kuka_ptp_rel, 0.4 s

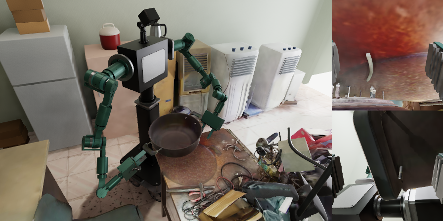R joints -105 70 133 -41 108 129 -27, 280 -403 126, 18 95 25, -21 28 -94, 66. L joints 35 83 -28 -52 -79 65 -119, 458 69 44, -15 -53 -83, 96 -28 0, 66. Torso joints 10. Base. Camera 868 -1000 1015, -48 67 -56, 82 58 0

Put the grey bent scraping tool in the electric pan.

R: GRIP(65.6)
L: PTP_REL {A1 5.83, A2 4.44, A3 -10.14, A4 2.40, A5 3.77, A6 0.12, A7 6.19}
L: GRIP(66.4)
